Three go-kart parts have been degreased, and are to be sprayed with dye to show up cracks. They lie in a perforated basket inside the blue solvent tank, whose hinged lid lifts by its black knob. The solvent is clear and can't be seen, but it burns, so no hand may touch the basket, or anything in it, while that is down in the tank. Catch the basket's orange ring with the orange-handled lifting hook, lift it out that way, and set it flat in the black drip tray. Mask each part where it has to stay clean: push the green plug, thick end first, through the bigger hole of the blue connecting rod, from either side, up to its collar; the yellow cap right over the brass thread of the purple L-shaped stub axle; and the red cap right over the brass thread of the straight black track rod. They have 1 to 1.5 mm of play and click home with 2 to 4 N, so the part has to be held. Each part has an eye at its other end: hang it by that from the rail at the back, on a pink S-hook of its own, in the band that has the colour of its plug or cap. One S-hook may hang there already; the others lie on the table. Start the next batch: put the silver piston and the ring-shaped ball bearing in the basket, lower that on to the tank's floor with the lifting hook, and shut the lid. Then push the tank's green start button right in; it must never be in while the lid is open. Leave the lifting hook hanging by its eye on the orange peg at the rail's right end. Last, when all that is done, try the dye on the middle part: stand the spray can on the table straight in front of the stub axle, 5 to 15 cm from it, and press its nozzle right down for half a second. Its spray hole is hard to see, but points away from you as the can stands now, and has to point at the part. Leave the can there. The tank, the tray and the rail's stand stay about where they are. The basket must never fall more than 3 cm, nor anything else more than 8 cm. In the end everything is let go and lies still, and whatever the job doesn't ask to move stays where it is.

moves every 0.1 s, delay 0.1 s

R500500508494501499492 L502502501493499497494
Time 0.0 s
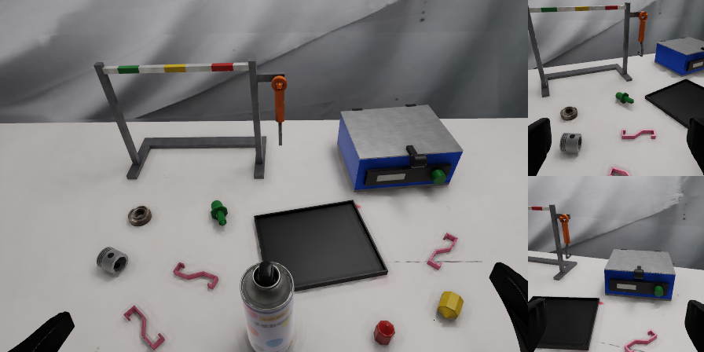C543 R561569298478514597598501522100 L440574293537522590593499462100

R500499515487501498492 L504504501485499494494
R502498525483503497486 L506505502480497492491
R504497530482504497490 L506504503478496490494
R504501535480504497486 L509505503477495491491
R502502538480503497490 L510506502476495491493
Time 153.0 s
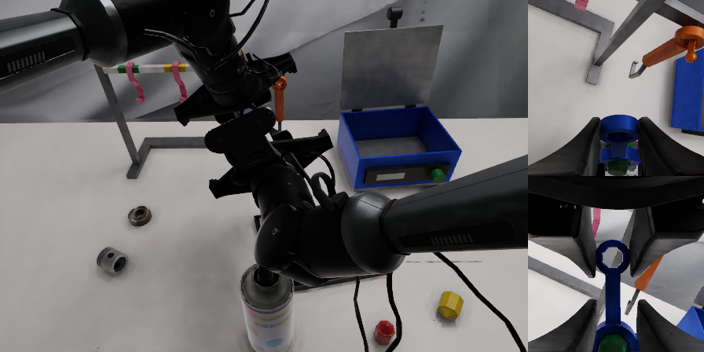C543 R496578357488521597593467519028 L491574364516586549593470523028

R502498480 L499500498
R499498478498497503500
R496500483496495506500
R491503494493492511500 L488502503502501503490
R484506502491489515500 L478504508505502505490
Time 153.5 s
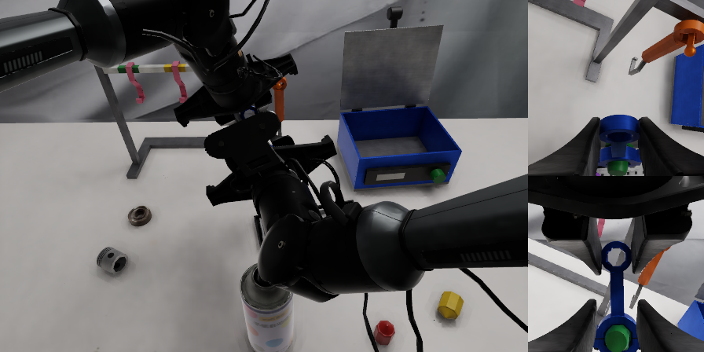C543 R494576351482523596594475523028 L491574363516586548593471522028

R483508503490489514500 L467504514508503506490
R486509502490491513500 L459503521511503507490
R488506501490491511500 L457502523513503508490
R489505500490492511506 L457501523513504508490
R491506499489493510506 L458501522513505508490
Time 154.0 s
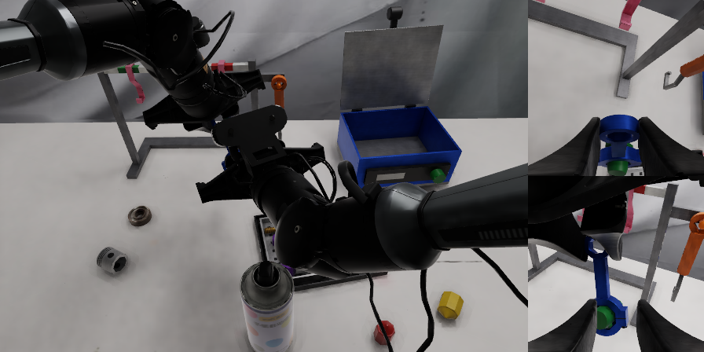C543 R489579352468531589593494536029 L478577366511583554596478515028

R492507497488493510500 L458501522513505508490
R494505498492495507500 L470500517510503506490
R496506497491496506500 L470500517510503506490
R497507495490496506500 L466500519511504506490
R498509494488495507500 L461501520513505507490
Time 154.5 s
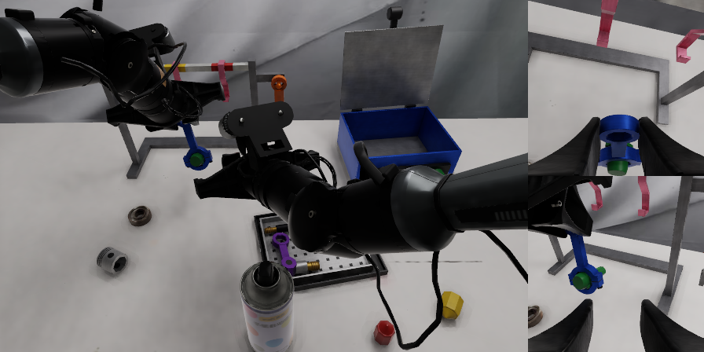C543 R487582351458539582591511541033 L463579372506577563599485508028

R499507496491496505500 L470499517510504506490
R501509494490497504500 L470499516510504506490
R503512492488497504500 L467499517511504507490
R504514490486497504500 L463500519512505507490
R510520486481498504505 L463500522511505507490
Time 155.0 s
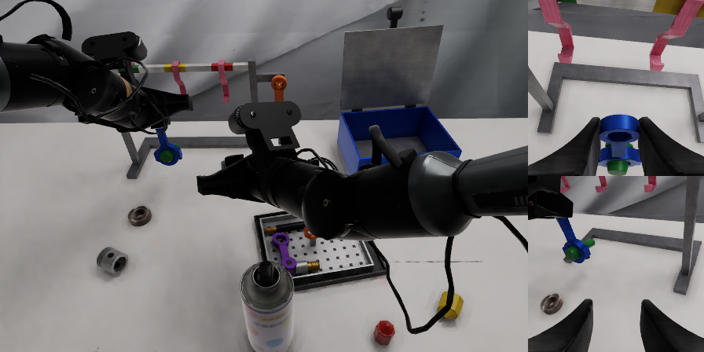C543 R486585349450547573587527542033 L447580378503568573600495501028

R514525482478499503505 L467500524511504506490
R521529478475502502500 L481500526508503504490
R526530476475504500500 L492503526504502502490
R531530474476506498500 L498502519
R534529474477507496500 L501499512
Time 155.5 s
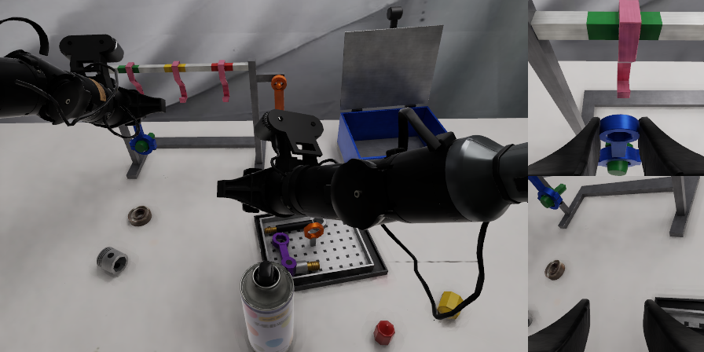C543 R492593342450564559586541529038 L438581386501563578600501497028

R526522481483505496500 L500499507
R528520481484507496505 L499500505
R532520479484509495505 L499500505
R530519481487508495500 L499501505
R534519481486509493500 L499501504
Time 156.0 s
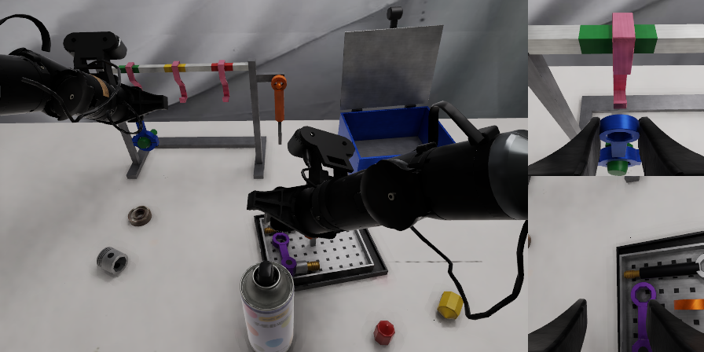C543 R504600334459579546590542508042 L439580387502562578600501497028

R537519480486509492500 L500500503
R535517481487509493500 L500499502
R538517480488510492500 L500498501
R541516479488511491500
R539514480489511492500
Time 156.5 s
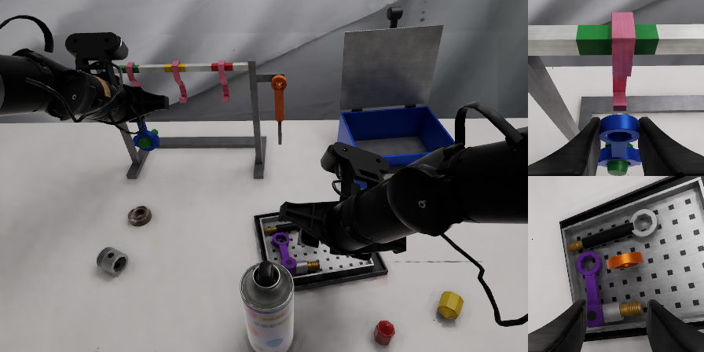C543 R517605327471588537593535490042 L439581388502562578600501497028

R541514480490513491500
R543513479490513490500
R542512480491513490500
R544510479491513490500
R546509478492514489500
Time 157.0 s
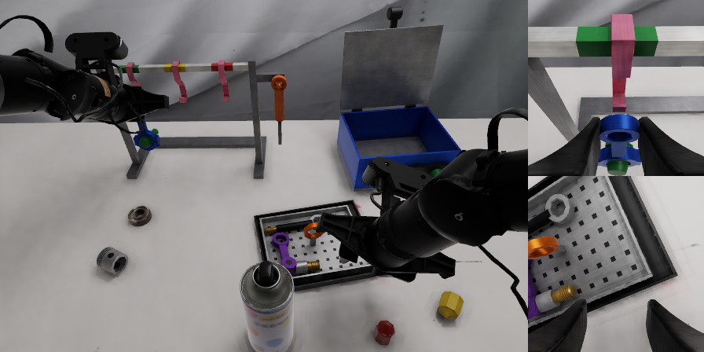C543 R530608322485594532593524472042 L439581388502562579600501497028

R543508479492513490500
R542507479493513489500
R540506480494512490500
R537505481495511490500
R533505484496509491500
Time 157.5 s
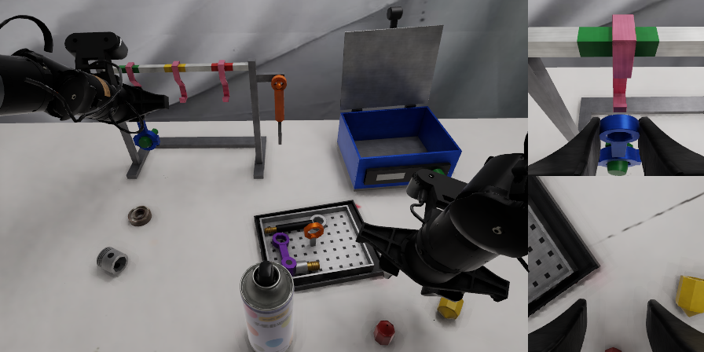C543 R545609315500597526589512455042 L439581388502562579600501497028

R525504487497507493500
R522504489497505494500
R520504489497505495500
R519504489497504495500
R518504489497504495500
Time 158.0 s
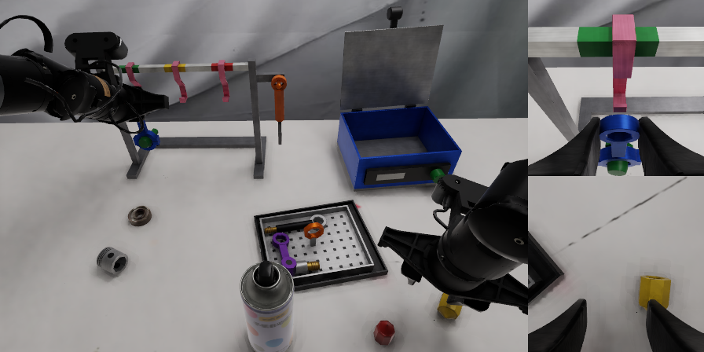C543 R552609312508597525585507447042 L439581388502562579600501497028

R517503490497504495500
R517503490497504495500
R517503490497504495500
R515504491497503495500
R512504492497502496500
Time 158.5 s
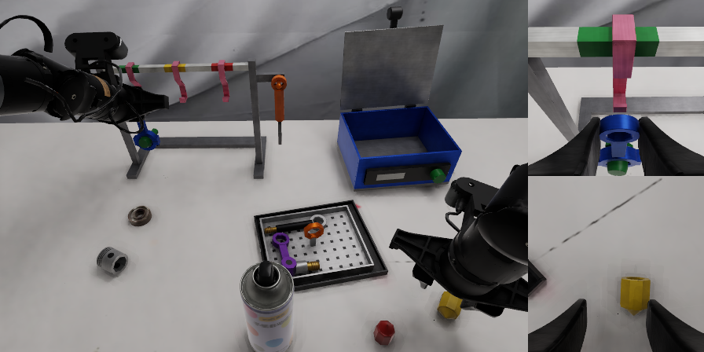C543 R555609311511597523582504444042 L439581388502562579600501497028

R510504493497501496500
R509504493498501497500
R509504494498501497500
R508504494498500497500
R506502495498500497500
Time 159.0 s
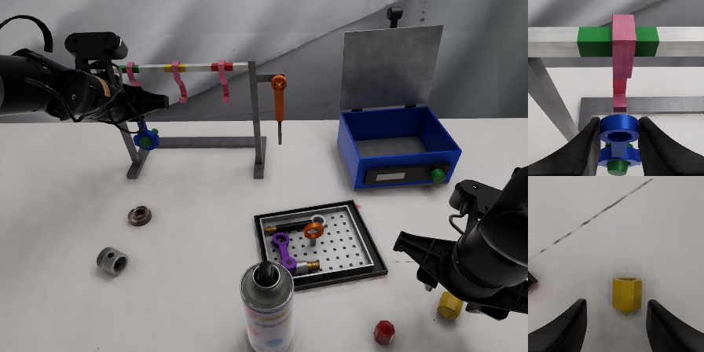C543 R557610310513597522582502443042 L439581388502562579600501497028

R504502497
R502501498
hold
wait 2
R501509501 L501500503
R502515501 L501500505
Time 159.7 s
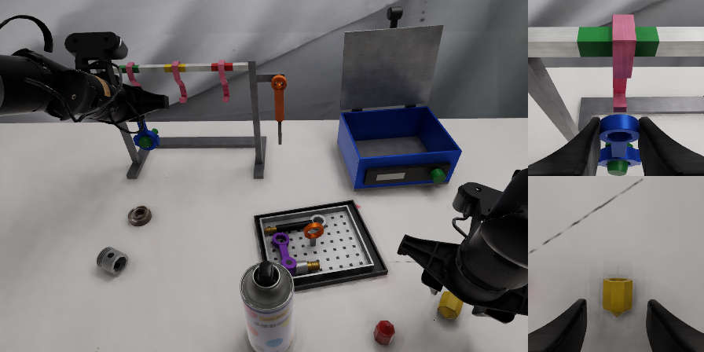C543 R558610309516597521582499443042 L439580388502562579600501497028

R502515501 L501500505
R500513504 L500503505
R500512505 L500505505
R500511505 L499505505
R499509504 L499505503
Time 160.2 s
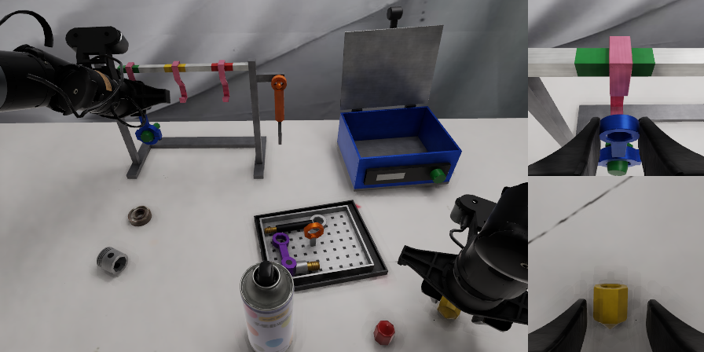C543 R559615309516597520582498443042 L440579390503560580600500496028

R499508504 L499506501
R499509504 L498507500
R500510504 L498507499
R500509504 L498507499
R499506503 L498506499
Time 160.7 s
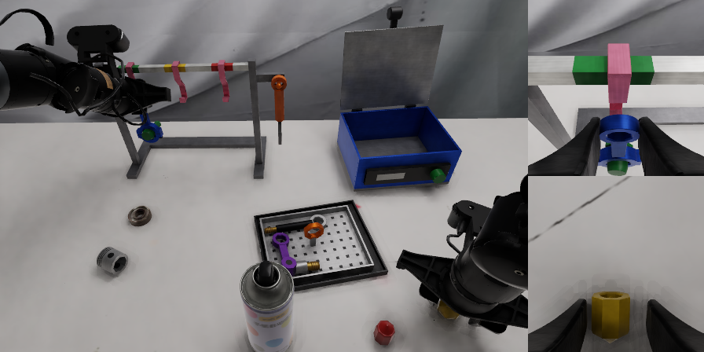C543 R560619310517596520582498443042 L440579391503560580600500496028

R498503502 L498506499
R498502502 L499504500
R498502502
R498502502500500502473
R499501501500500501473
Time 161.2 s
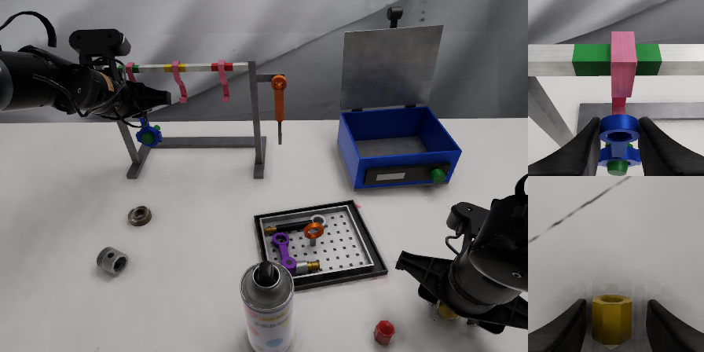C543 R560620310516596521582499443036 L440581391502562579600501497028

R499500501500500501486
R499500500500500501491
R499500500500500501491
R499500500500500501491
hold
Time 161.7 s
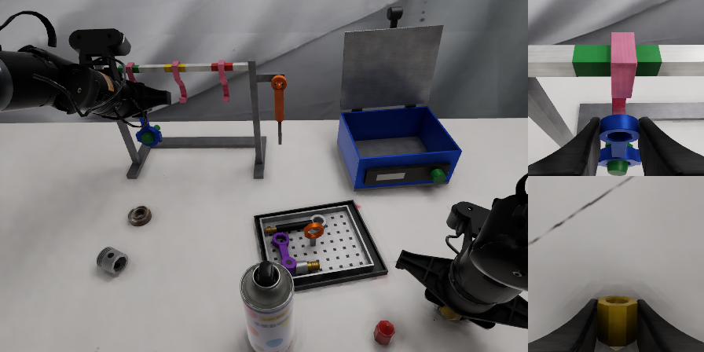C543 R560620311516597521582499443025 L440581391502562579600501497028

hold
hold
hold
R499493500 L500499502
R499488500 L500499504
R499484500 L500500505
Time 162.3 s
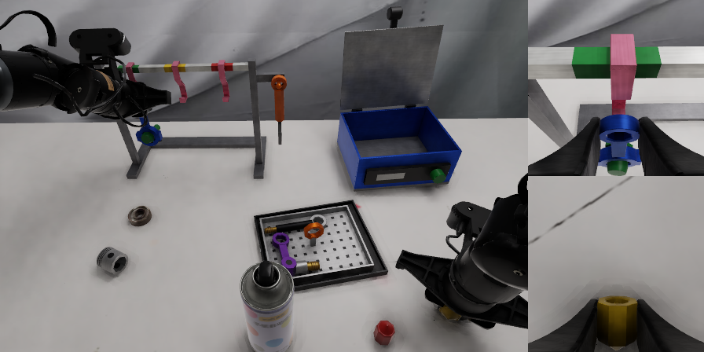C543 R560619311515597521582500443025 L440580391502562579600501497028

R500485501 L500501504
R501485502 L500501503
R501486502 L499501503
R501486502 L499500503
R501486501 L499500503
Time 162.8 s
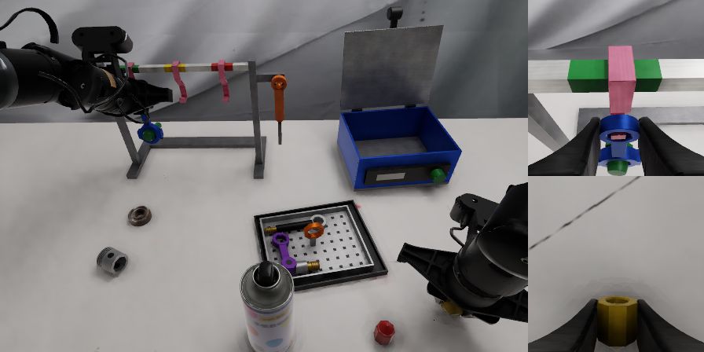C543 R559615310514597521582501443025 L440580393502562579600501496028

R501486501 L499501503
R501487501 L500501503
R500490501
R500492501
R500493502
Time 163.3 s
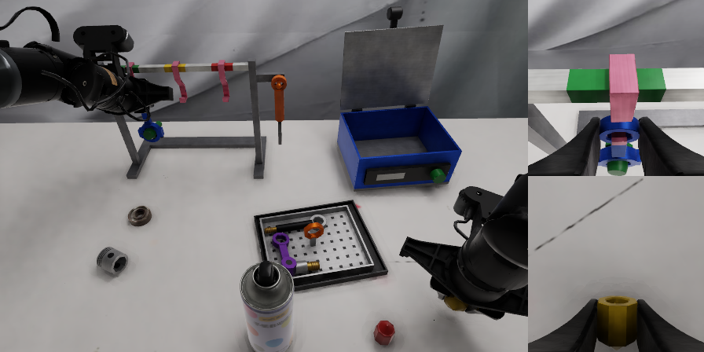C543 R559613310514597520582500443025 L440580394502562579600501496028

R501494502
R501494502
R500494502
R500495501
R500497501
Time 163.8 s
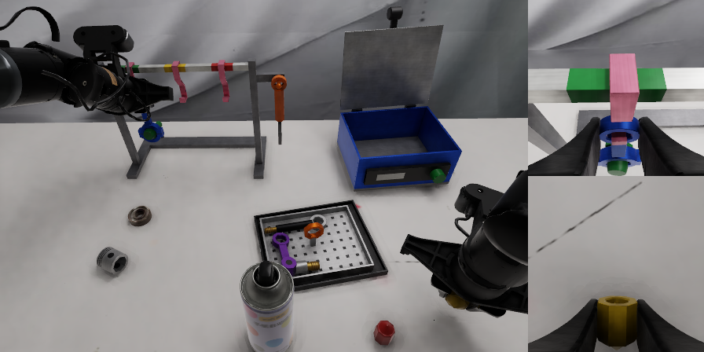C543 R559612311514597521582500442025 L440581394502562579600501497028

hold
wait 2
L500502500
L500504500
L500506500
L500507500
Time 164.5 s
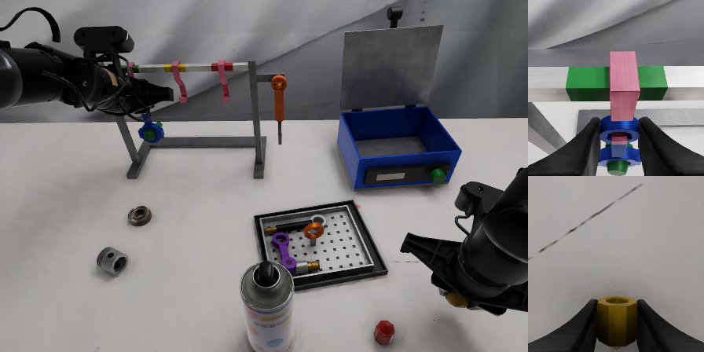C543 R559611311514597521582500442025 L440581394502562578600501497028

L500506500
L500504500
L500503500
hold
L501502500501500500521
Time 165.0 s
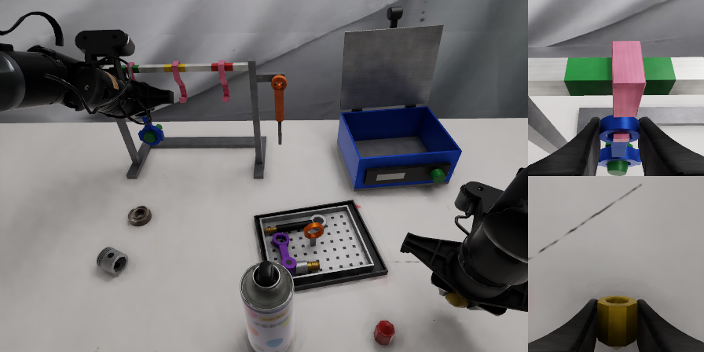C543 R559611311514597521582500442025 L439582394502562578600501497028

L501502500501500500521
L501502500501500500514
L501503499
L501503498
L500502499
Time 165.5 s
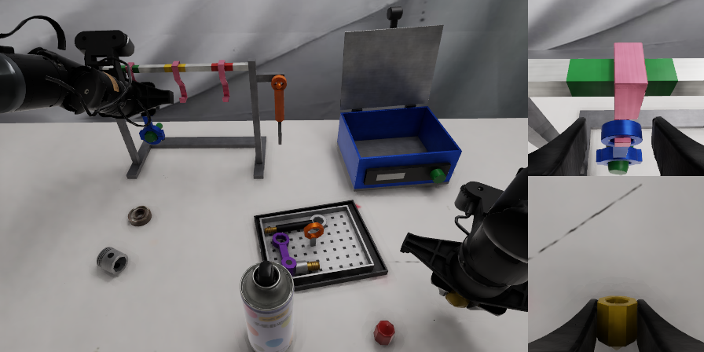C543 R559611311514597521582500442025 L439582395502561579600501497047

hold
hold
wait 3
L501494492
L502488483500501500500
L507486473497500499500
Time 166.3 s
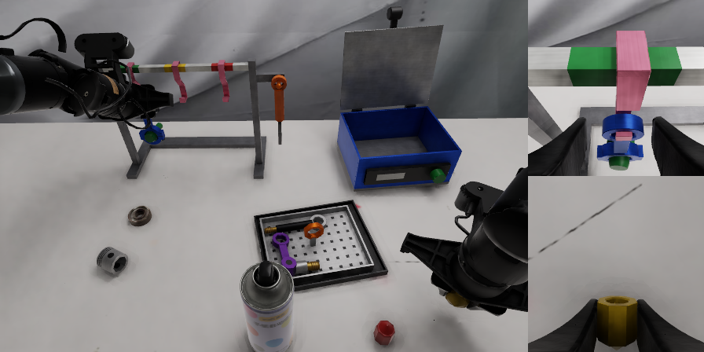C543 R559611311514597521582500442026 L439583393501562579600501497047

L513485468496500499500
L523496467492499498493
L529507467488498498493
L531515468486497498500
L531517468485497498495
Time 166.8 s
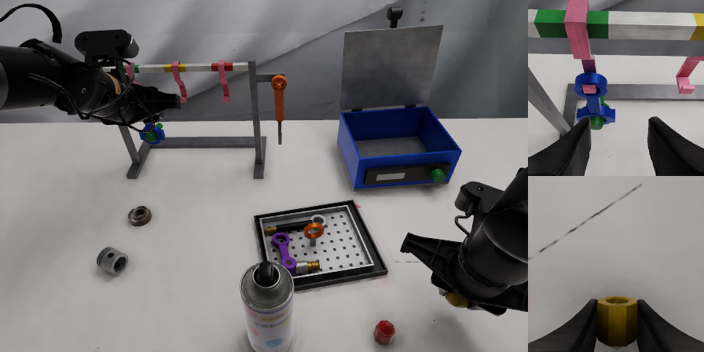C543 R559611311514597521582500442026 L446581382503568574600498498041

L531517468485497498495
L531515469486497498500
L532514469486497498494
L533513470486496498494
L533514470486496498500
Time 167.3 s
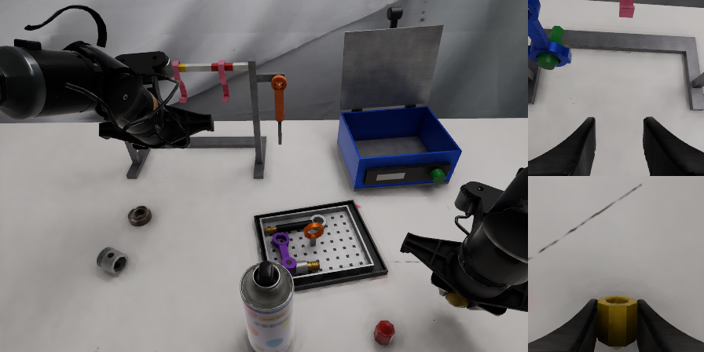C543 R559611311514597521582500442026 L459588370502580560600497501033

L533516470485496497494
L532518469485496498494
L532518469485497498500
L533517468485497498494
L533517468485497498494
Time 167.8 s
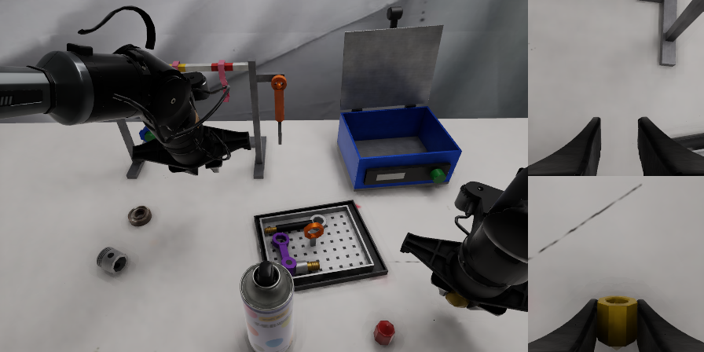C543 R559611311514597521582500442026 L473594359503589545600494506026

L533517468484497498500
L533517468484497498500
L533516467484497498500
L533516466485497498500
L531515468485497498500
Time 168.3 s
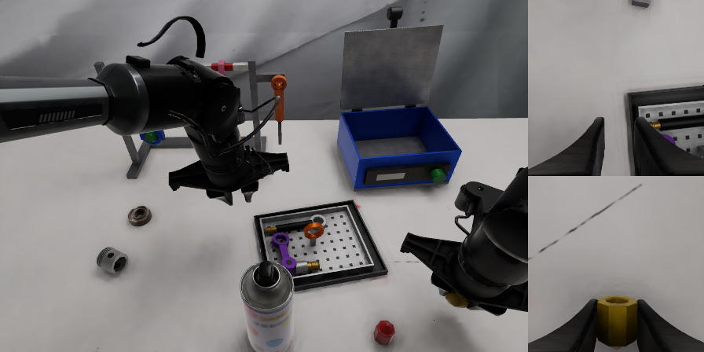C543 R559611311514597521582500442026 L486601347504596528599493510022

L528513471487497499500
L523511475488498499500
L519509478490498500500
L515507482492499500500
L512505484493499500500
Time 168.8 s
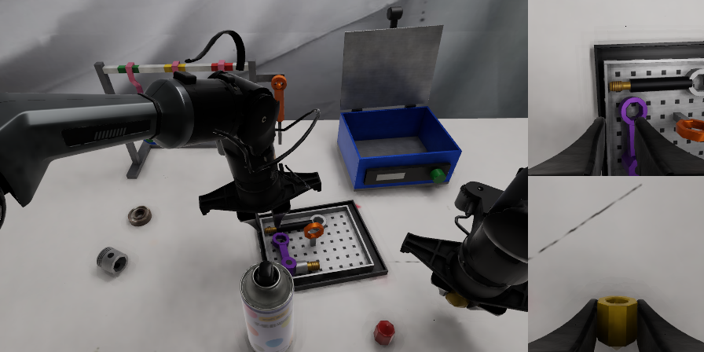C543 R559611311514597521582500442026 L497606338506599514599492515022

L510504486494499500500
L509503488494499500500
L508503488494500500500
L508503488494500500500
L508503488495500500500
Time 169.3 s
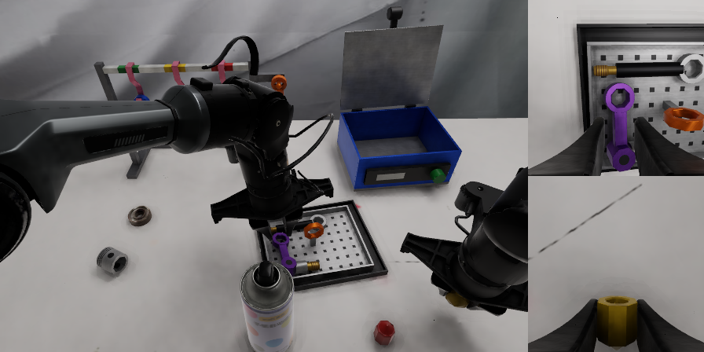C543 R559611311514597521582500442026 L500608336507599509598491517022

L507502489495500500500
L504501491496500501500
L502500492497500501500
L501500493
L502500493
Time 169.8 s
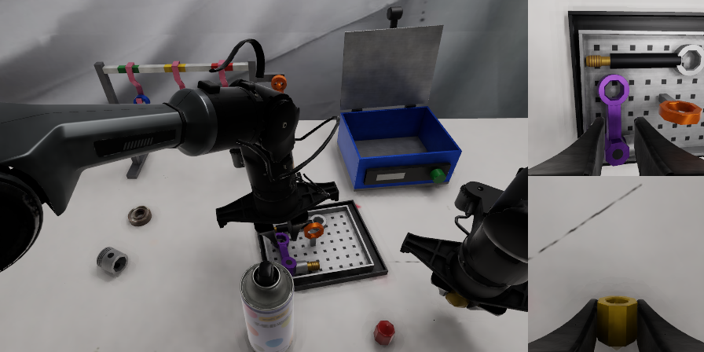C543 R559611311514597521582500442026 L502608334507599508598491517022

L501500494
L501500495
L501500497
hold
hold
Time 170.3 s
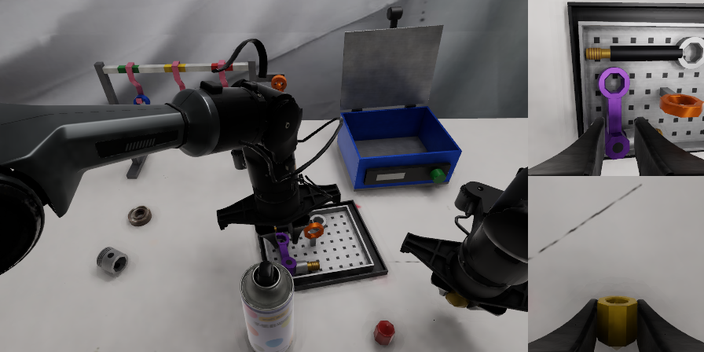C543 R559611311514597521582500442026 L502608333507600506598493517022

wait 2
L499508499499502501500
L499514498498503502500
L499514499498503502500
L500514499498502502500
L501512500
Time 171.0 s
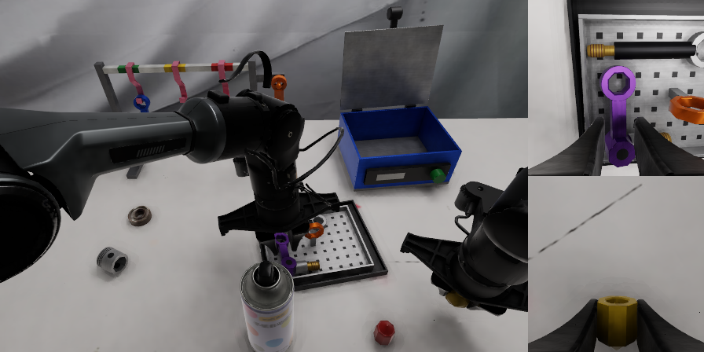C543 R559611311514597521582500442026 L501613332504600503599495517022

L501510500499502501500
L500507500
L501507501
L501507502499502500500
L501509501
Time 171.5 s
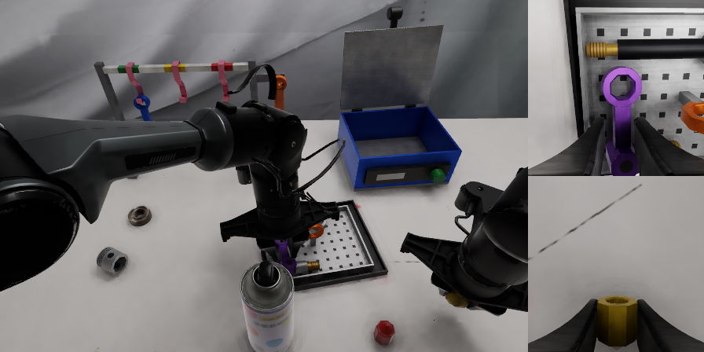C543 R559611311514597521582500442026 L501616332503600501599497516022

L500508501499501501500
L500505502
L500502502
hold
hold
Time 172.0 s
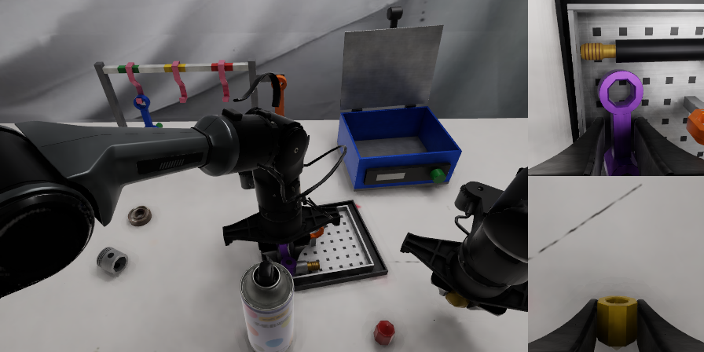C543 R559611311514597521582500442026 L502618332502600500599498516022

L500500502501501500484
L500500501500501500484
L500500501500501500493
L500500501500501500493
L499500501500500500493
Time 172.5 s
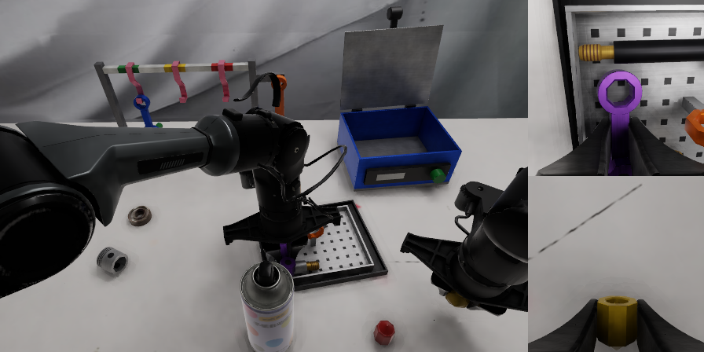C543 R559611311514597521582500442026 L502618332502600500599498515013

hold
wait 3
R494494502499506504490 L500489500502500498490
R489487504498512507490 L500479500504500497490
R483481505497517511490 L500473502506498495490
R480479504495520514490 L500470505508497493490
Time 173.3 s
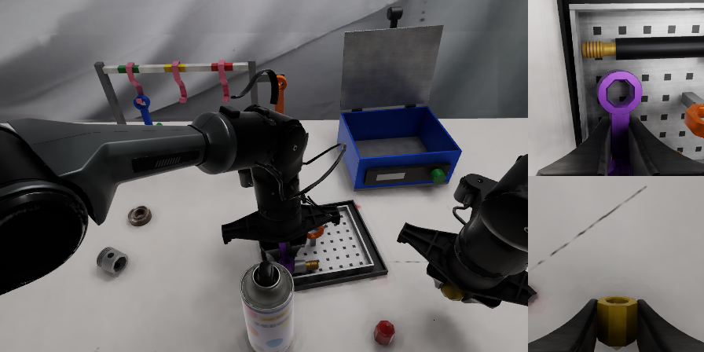C543 R557608312512597520578503438025 L501616331503600500599497515013

R480477503495521515490 L503476511511493490490
R479477503494521515490 L505483515513489488490
R478477503494521516490 L505485517514486486490
R478477504494521516490 L505485518515485484490
R478478503493520517490 L504482518515485483490
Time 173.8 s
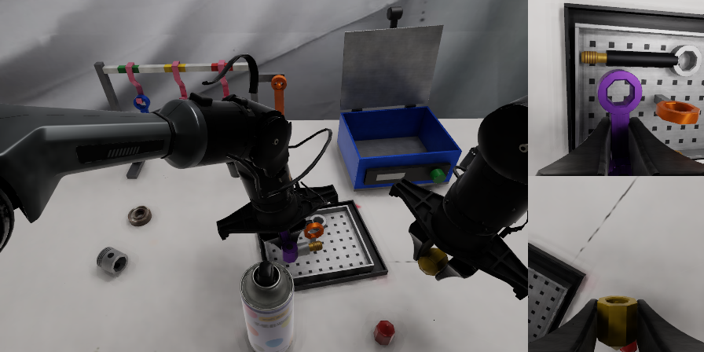C543 R548598315497599513558513419025 L503610334515598515596482523013

R477477504493520517490 L504480518515485482490
R477478504492519517490 L504477516515486481490
R476478504492519518490 L503475515514487481490
R477479504492519518490 L502473512514488480490
R476478504491519518490 L502471511513488479490
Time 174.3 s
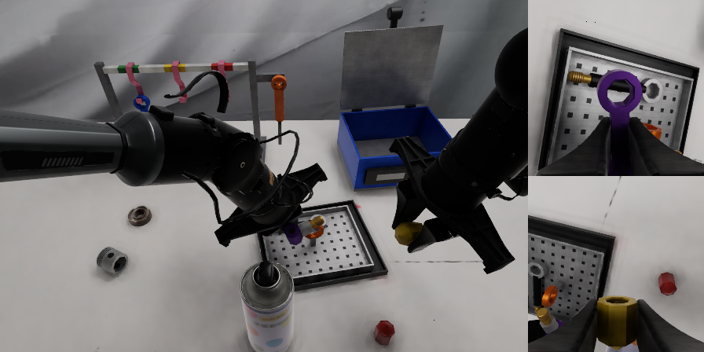C543 R539588318477597510532517407025 L503604339530589535584458535013

R476478505491518519490 L501470509513489478490
R475477505491517519490 L500468507513489478490
R475477506491516520490 L499466504512490477490
R475477506491516520490 L498465502511491476490
R475476507491516521490 L497463499511493476490
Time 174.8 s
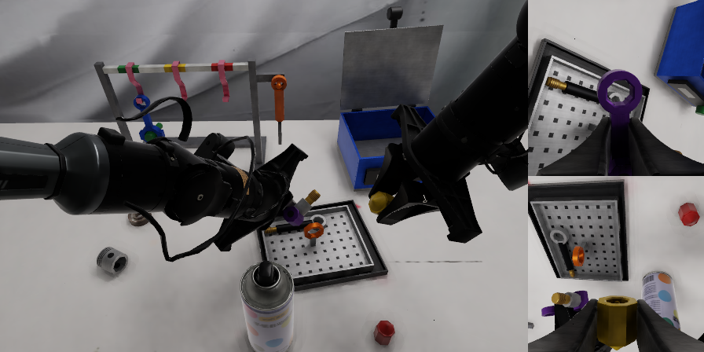C543 R529577321454588509503512401025 L503595340546571554561431539013

R474476507491515521490 L496462497511493476490
R474475507491514521490 L495461494510494475490
R474474508491514522490 L494460493510495475490
R475474508491514522490 L492460490509495474490
R475473509491513523490 L491459487509496474490
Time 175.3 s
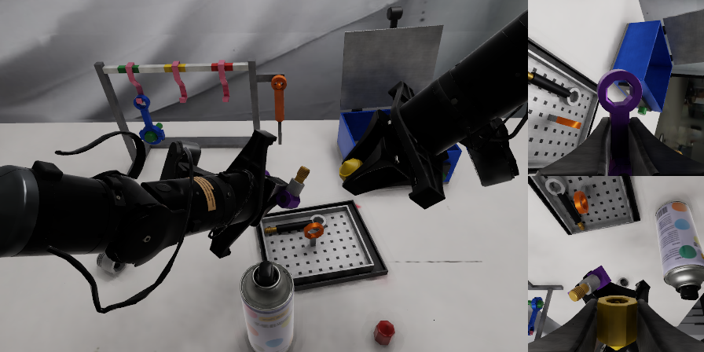C543 R520568323436576511485501401025 L500585337557551564538414535013

R475473510491513523490 L490458484509498474490
R475472511491512524490 L488458482509498473490
R475471512492512524490 L489460482508499475490
R474471512492511524490 L489463482508500478490
R476473511491511524490 L493472488506500485490
